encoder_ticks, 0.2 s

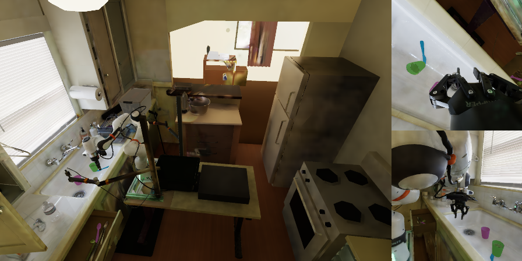R joints -89 63 100 -147 -66 106 14, 392 72 68, -5 -1 -100, -67 74 3, 43. Camera -690 1269 1427, 10 -81 -57, -99 -13 0
1036,2762,3186,376,1301,3253,2212,43

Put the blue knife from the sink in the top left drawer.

1001,2750,3144,461,1298,3225,2176,42
